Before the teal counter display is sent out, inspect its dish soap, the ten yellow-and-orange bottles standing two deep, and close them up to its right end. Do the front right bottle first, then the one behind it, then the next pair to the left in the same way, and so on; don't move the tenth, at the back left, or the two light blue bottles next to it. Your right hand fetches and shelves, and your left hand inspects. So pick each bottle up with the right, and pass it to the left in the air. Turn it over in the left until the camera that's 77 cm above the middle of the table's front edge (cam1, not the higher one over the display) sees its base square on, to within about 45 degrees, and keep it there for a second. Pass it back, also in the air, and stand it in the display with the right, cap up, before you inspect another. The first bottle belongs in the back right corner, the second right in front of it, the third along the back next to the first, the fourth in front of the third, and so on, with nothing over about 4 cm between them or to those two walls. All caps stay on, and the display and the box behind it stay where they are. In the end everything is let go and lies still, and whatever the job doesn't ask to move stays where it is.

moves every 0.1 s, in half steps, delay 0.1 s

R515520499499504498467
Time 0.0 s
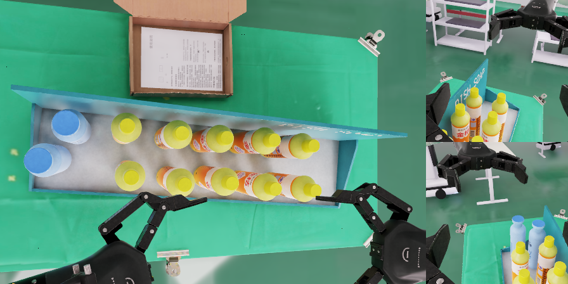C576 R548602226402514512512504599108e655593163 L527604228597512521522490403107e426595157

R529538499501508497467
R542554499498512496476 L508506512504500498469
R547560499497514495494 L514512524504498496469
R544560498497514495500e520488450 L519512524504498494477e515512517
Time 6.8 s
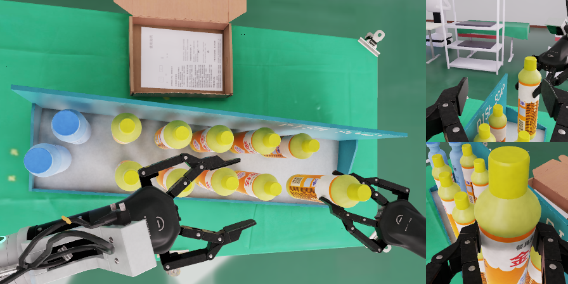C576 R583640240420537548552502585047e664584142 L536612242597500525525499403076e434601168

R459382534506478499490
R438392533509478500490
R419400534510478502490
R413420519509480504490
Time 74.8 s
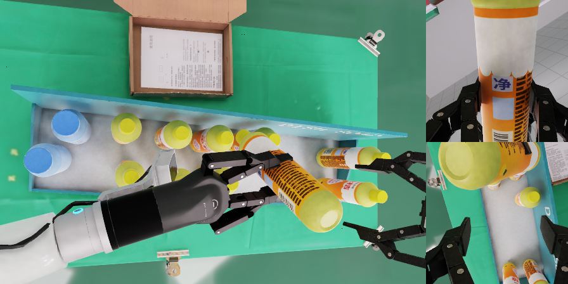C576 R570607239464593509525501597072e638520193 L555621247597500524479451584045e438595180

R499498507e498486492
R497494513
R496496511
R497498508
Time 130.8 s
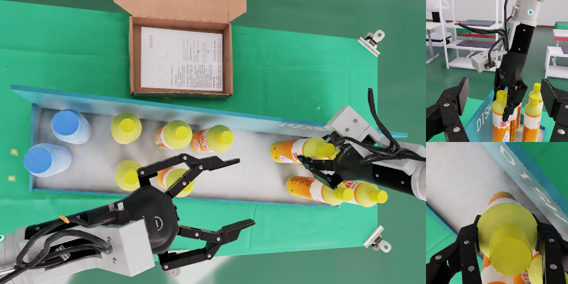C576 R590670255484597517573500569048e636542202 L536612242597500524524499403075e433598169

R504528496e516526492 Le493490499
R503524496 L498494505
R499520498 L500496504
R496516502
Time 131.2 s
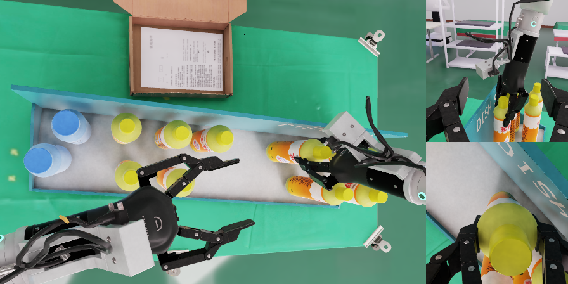C576 R591675254482596519574500567048e640546201 L536612242597500524524499403075e433598169

R497514504
R496514502
R498514501
R498510501
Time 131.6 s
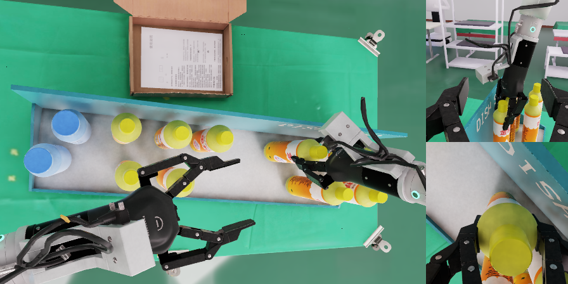C576 R591678255482596519574500567048e639548201 L536612242597500524524499403075e433597169

R497504499
hold
hold
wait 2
R498500501500500500518
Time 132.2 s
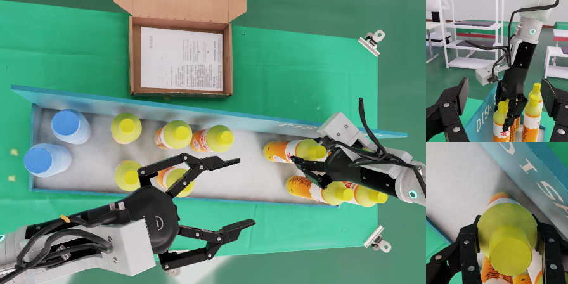C576 R591679255482596519574500567048e639549201 L536612242597500524524499403075e433597169

R498500501500500500518
R500496500499500498514
R502492499
R503472496
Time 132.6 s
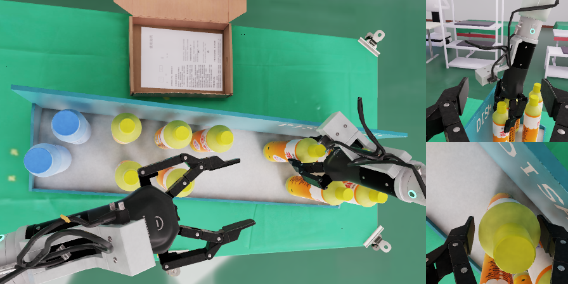C576 R590678255482596519574500567064e639548202 L536612242597500524524499403075e433597169

R507456492
R506434495496490496500
R505420497490480489500
R487422511501476502500
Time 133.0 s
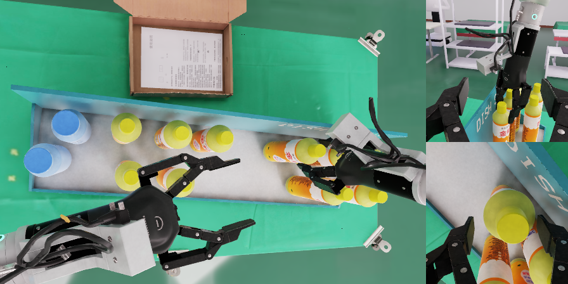C576 R592669253484598515570500572065e640543200 L536612242597500524524499403075e433597169

R472434516512474516500
R485460519517482525500
R484474526519486529500
R486490516517492530500
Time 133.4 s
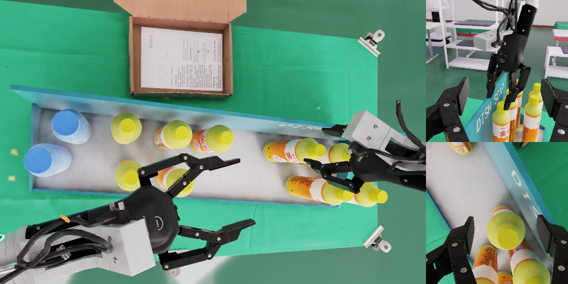C576 R586657258470593521554499584065e645542195 L536612242597500524524499403075e433597169

R482496509516494532500
R479502499517496534500
R480508492515500535500
R478516482512502534510
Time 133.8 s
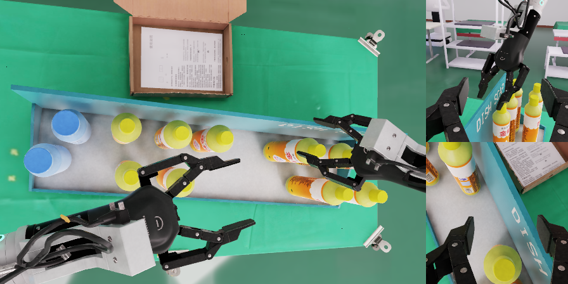C576 R579653261447579531547498588065e656554184 L536612242597500524524499403075e433597169

R474520479511506535510
R469528473512508534507
R469538469510510533500
R463550461509514531500
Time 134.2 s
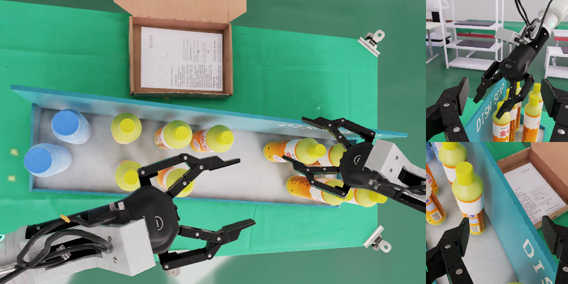C576 R571653260430558541548496588074e661569172 L536612242597500524524499403075e433597169

R458556461509518531500
R453566450506522530500
R454568452505526529500
R466554454496516520500
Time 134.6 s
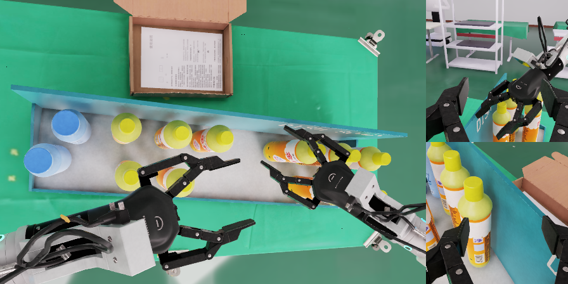C576 R563660257427537557560494580074e659590157 L536612242597500524524499403075e433597169

R469546460497516517500
R476526483508520512500
R467536470501520515500
R478522478498512510500
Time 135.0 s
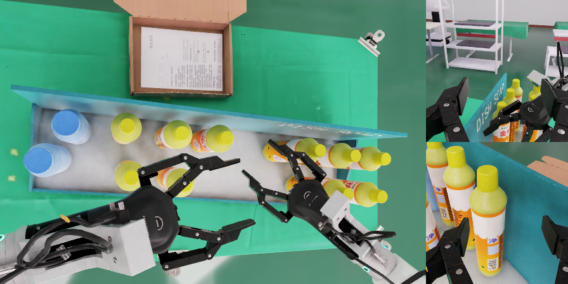C576 R558667252432528568570497572074e649606142 L536612242597500524524499403075e433597169

R483516484499512507500
R487510491504514504500
R480514483501514506500
R484512486501512506500
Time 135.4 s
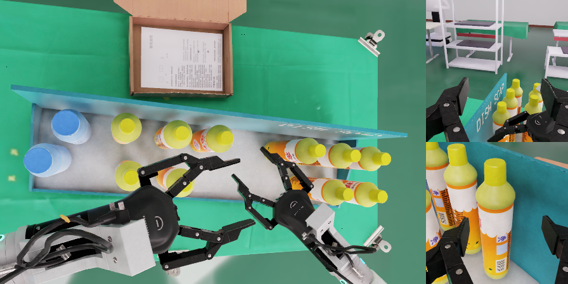C576 R555670250437524574576498565074e640614132 L536612242597500524524499403075e433597169

R488508490502508504500
R488506490502510504500
R489504492502512504500
R485508487500512504500
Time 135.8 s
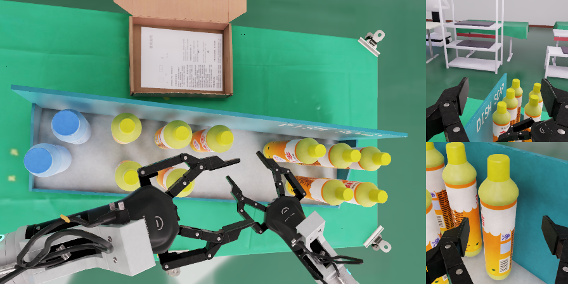C576 R554671249443521579581498559074e632618125 L536612242597500524524499403075e433597169

R489504492500508504500
R493502495
hold
hold
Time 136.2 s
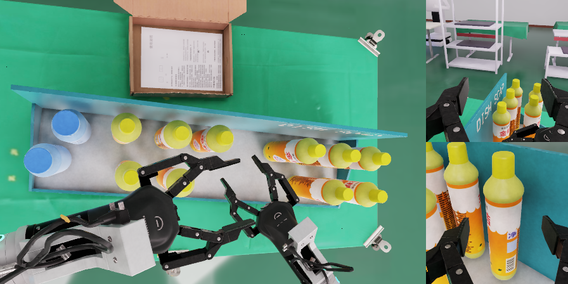C576 R552672248446520582583500555074e626621122 L536612242597500524524499403075e433597169

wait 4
R486516521
R474532542
R475516539
R469504545
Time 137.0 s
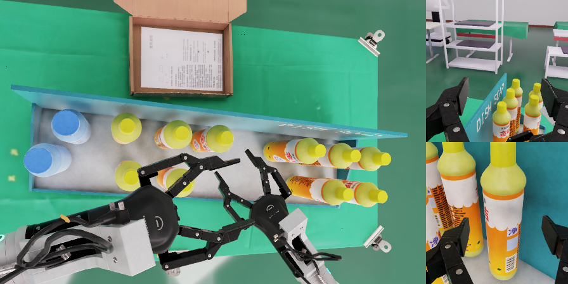C576 R550677252446521582583500555074e623623126 L536612242597500524524499403075e433597169

R463514552
R470506544
R471496541
R470502542
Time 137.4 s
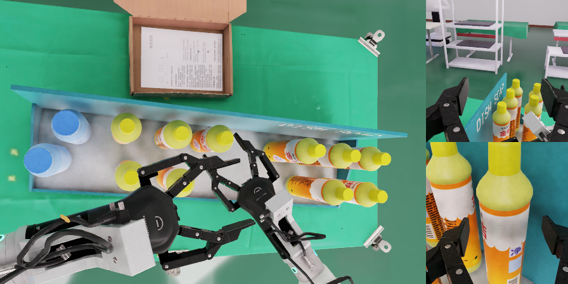C576 R544680260446521582583500555074e617626134 L536612242597500524524499403075e433597169

R476498532
R487494518e500500522
R496500504500500500460e508498512
R502502504500500500460
